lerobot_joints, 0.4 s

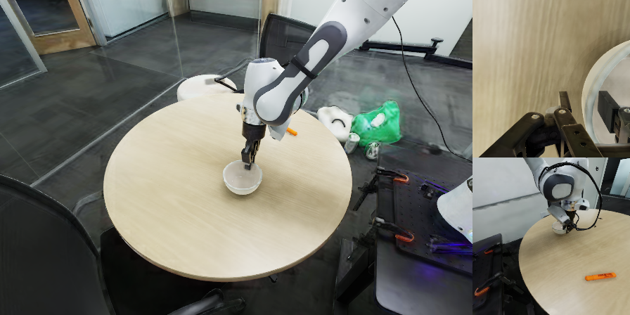R joints -16 43 12 -110 5 151 -12, 611 -7 51, 0 19 -98, 0 98 19, 34. Camera 426 552 669, 27 -65 -71, -92 -38 -1
{"j1.pos": -15.7, "j2.pos": 43.1, "j3.pos": 12.1, "j4.pos": -109.9, "j5.pos": 4.6, "j6.pos": 151.4, "j7.pos": -12.3, "grip.pos": 38}

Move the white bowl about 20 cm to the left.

{"j1.pos": -17.2, "j2.pos": 35.8, "j3.pos": 12.7, "j4.pos": -111.8, "j5.pos": 5.7, "j6.pos": 145.8, "j7.pos": -12.9, "grip.pos": 98}
